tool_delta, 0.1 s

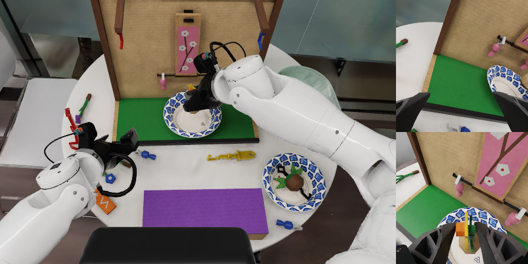R 26 659 548, -43 67 60, 78 -6 62, 19. L -159 724 449, 16 47 87, 91 -42 6, 70. Camera 847, 5 84 54, 100 -6 0

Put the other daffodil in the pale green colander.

R500528454486506505481
